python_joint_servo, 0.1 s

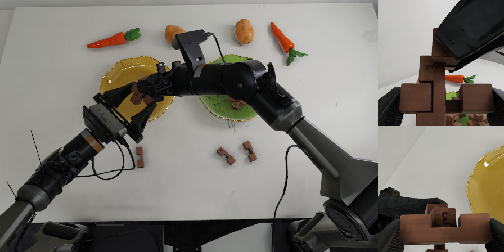R joints 38 94 -89 36 43 -6, 312 72 320, 31 76 -57, 59 -62 -51, 60. L joints -14 68 -25 45 -49 -35, 294 101 288, 70 -71 2, -71 -70 0, 61. Camera 0 0 850, 37 -1 -93, -2 -100 0
right.servo_j([0.671, 1.645, -1.561, 0.623, 0.758, -0.106])
right.gripper.move(0.060)
left.servo_j([-0.245, 1.180, -0.444, 0.788, -0.860, -0.617])
left.gripper.move(0.061)

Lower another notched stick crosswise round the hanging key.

right.servo_j([0.625, 1.672, -1.512, 0.821, 0.752, -0.217])
right.gripper.move(0.049)
left.servo_j([-0.252, 1.178, -0.446, 0.787, -0.862, -0.619])
left.gripper.move(0.049)
